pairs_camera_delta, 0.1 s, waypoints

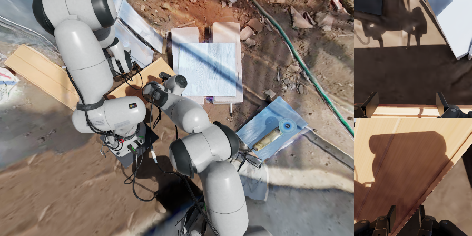R -137 -151 1125, -45 6 89, 85 35 40, 41. L -309 -286 1185, 3 25 97, 78 -61 13, 90. Camera 1199, 0 -24 -97

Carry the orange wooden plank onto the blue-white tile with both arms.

R: position x=+11 y=-33 z=-33 rotation rx=+2.5 ry=-2.6 rz=+5.2 grip=-1 | L: position x=+77 y=+26 z=-15 rotation rx=-3.5 ry=+1.4 rz=+1.4 grip=-1
